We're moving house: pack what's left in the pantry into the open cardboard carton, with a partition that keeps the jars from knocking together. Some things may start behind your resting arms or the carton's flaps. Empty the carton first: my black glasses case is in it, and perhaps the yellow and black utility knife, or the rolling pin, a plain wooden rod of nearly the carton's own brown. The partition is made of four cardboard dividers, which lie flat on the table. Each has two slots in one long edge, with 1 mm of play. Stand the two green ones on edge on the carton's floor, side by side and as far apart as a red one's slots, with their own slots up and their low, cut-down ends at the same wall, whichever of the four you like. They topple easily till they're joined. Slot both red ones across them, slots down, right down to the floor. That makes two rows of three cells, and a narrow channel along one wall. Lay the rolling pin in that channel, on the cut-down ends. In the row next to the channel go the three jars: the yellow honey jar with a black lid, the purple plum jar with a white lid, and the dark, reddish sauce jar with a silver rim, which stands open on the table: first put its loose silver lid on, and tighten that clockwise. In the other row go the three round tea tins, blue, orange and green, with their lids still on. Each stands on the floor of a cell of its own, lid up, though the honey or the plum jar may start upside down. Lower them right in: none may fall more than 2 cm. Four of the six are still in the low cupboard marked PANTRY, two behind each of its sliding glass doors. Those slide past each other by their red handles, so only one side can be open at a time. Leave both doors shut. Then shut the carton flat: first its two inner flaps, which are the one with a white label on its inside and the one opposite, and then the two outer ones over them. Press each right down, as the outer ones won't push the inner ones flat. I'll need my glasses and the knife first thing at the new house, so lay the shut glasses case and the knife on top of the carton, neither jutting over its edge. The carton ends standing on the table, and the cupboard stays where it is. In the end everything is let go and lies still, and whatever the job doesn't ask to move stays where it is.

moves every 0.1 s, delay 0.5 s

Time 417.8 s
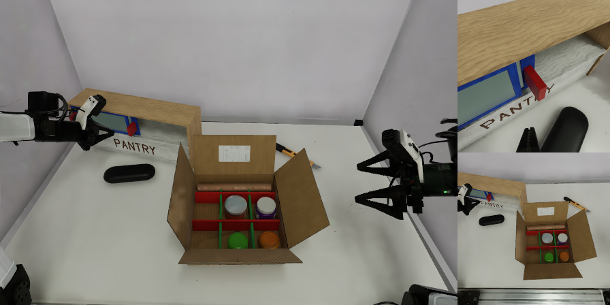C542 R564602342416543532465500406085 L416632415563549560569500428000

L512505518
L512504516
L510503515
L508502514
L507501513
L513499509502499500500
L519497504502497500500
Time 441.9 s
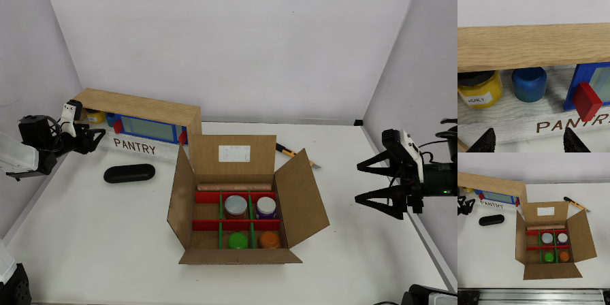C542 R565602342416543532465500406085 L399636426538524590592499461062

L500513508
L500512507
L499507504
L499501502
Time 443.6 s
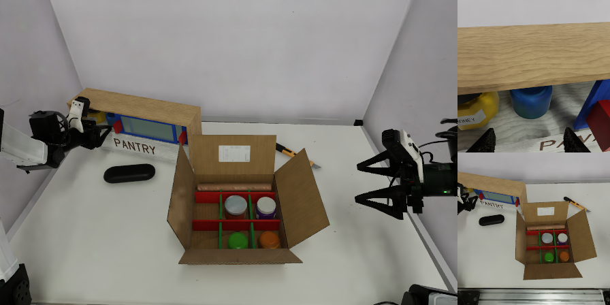C542 R565602342416543532465500406085 L402638435539524589591500460062

L504505510
L504505508
L504504507
L504504506
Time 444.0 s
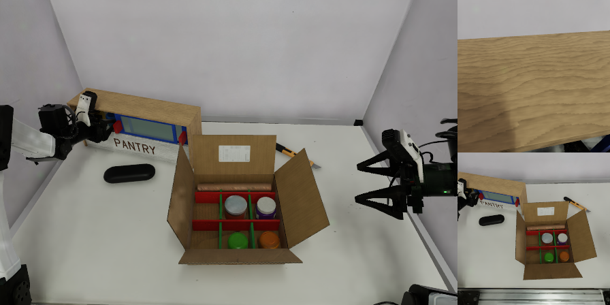C542 R565602342416543532465500406085 L404637441541524588591500458062

L504503507499500499500
L504503507
L503504504
L501504502
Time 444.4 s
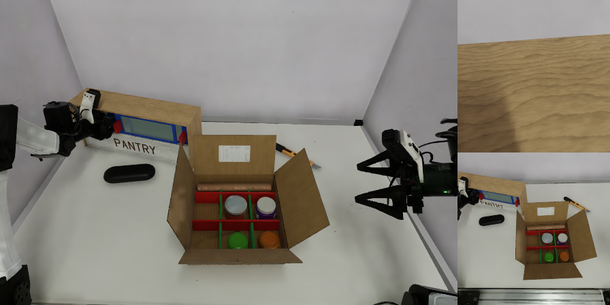C542 R565602342416543532465500406085 L406638444540525588591500458062

L500504500
L500504500
L500503500
L500503500
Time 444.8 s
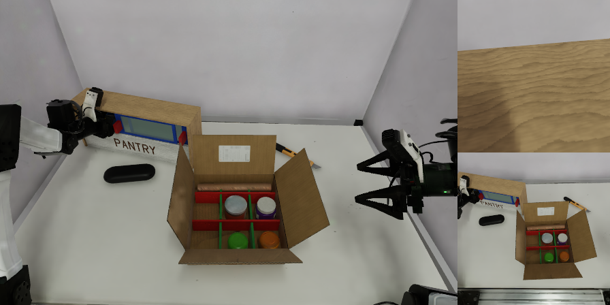C542 R565602342416543532465500406085 L407637446541524588591501458062

L500503500
L500502500
hold
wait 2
L500502500
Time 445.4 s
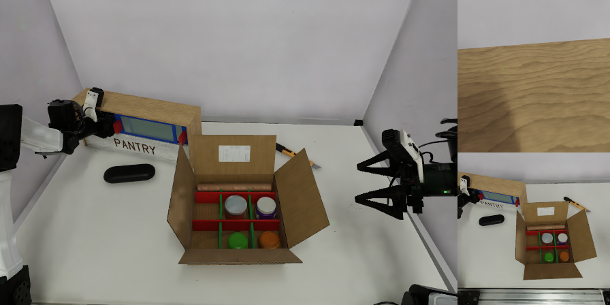C542 R565602342416543532465500406085 L407638446541525588591500458062

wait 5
L500502500500500500473
L500502500500500500473
L500500500500500500482
L500500499500500500485
L500500499500500500485
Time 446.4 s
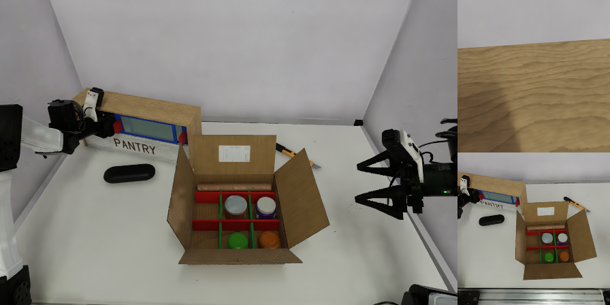C542 R565602342416543532465500406085 L407638446541525588591499458062

L500500499500500500485
hold
hold
hold
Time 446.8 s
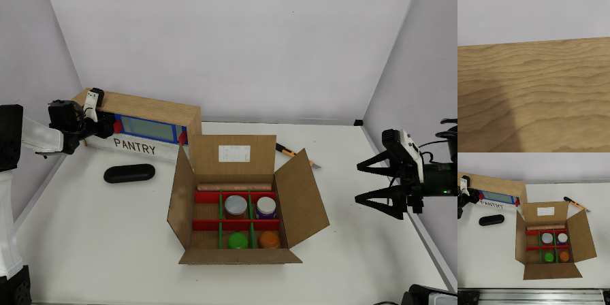C542 R565602342416543532465500406085 L407638446541525588591499458051

hold
L497497491
L494494484501501500490
L491494475
L489494468
L485494465
L482493465
L482493464
L482493463501503501490
L484494461501503502490
L485495459500504503490
